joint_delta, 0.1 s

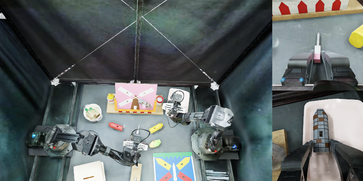R joints -28 11 50 -80 48 143, 283 -268 28, 76 -16 -64, -21 -98 -2, 32. L joints -15 43 -3 63 75 -130, 57 -19 13, 85 -14 -50, -17 -99 0, 11. Camera -217 18 1244, 43 -2 -90, 2 -100 3

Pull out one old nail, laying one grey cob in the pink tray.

R499528504493495504468 L505503505497495498489
